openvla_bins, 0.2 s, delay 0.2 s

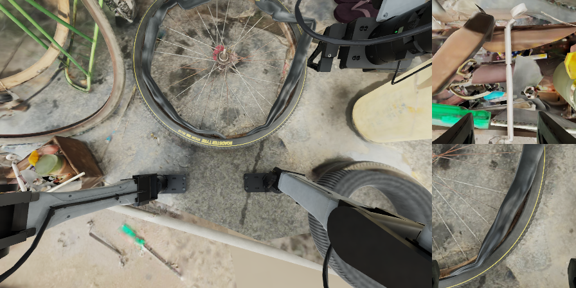R 252 -175 294, -1 -29 96, 100 0 1, 98. L -587 117 332, -20 -4 98, 79 -59 14, 50. Camera 561, 1 -17 -98

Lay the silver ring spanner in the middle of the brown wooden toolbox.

done
